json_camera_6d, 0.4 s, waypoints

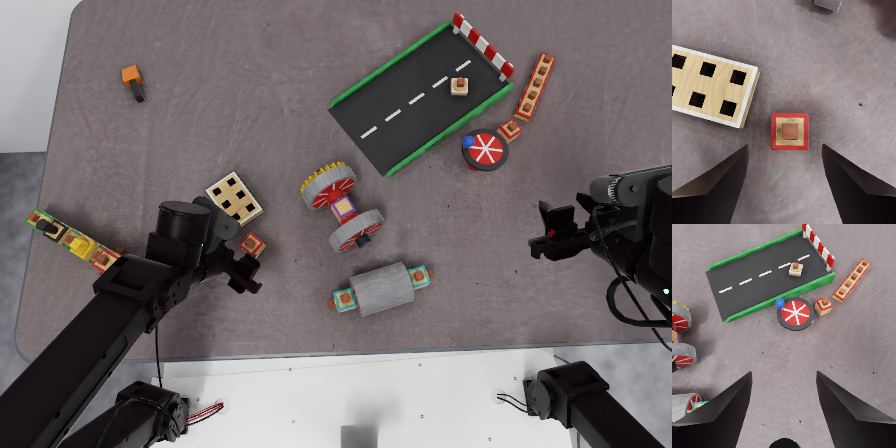R 284 -24 536, -15 -42 89, 98 -20 7, 49. L -165 42 730, 28 -12 95, 80 58 -16, 56. Camera 765, 0 -30 -95
{"right": {"position": [0.284, -0.024, 0.536], "rotation": [-0.152, -0.882, -0.446, 0.977, -0.204, 0.070], "gripper": 0.049}, "left": {"position": [-0.165, 0.042, 0.730], "rotation": [0.532, -0.807, -0.258, 0.799, 0.579, -0.164], "gripper": 0.056}}

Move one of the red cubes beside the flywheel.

{"right": {"position": [0.284, -0.024, 0.536], "rotation": [-0.152, -0.882, -0.446, 0.977, -0.203, 0.070], "gripper": 0.049}, "left": {"position": [-0.161, 0.040, 0.727], "rotation": [0.528, -0.804, -0.274, 0.794, 0.582, -0.178], "gripper": 0.057}}
